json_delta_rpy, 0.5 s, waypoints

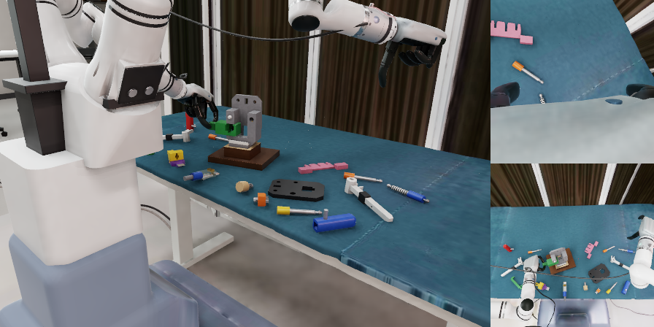R 546 -347 271, 50 29 -81, 80 -51 31, 106, tips -15 67 144, -23 161 147, -24 69 86, -40 74 73, -55 78 62. L 424 151 89, 15 -45 -88, 95 31 0, 17, tips -13 97 116, 3 116 149, 10 72 83, 28 75 80, 45 79 71. Camera -314 -648 377, 70 63 -35, 67 -74 0

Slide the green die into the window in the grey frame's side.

{"right": {"position": {"x": -0.1, "y": 0.0, "z": -0.2}}, "left": {"position": {"x": 7.6, "y": -24.8, "z": -0.1}, "rotation": {"roll": -0.5, "pitch": 0.0, "yaw": -0.4}, "grip": 0.00, "thumb": {"thumb_x": 0.0, "thumb_y": 0.0, "thumb_z": 0.1}, "index": {"index_x": 0.0, "index_y": -0.4, "index_z": -0.1}}}
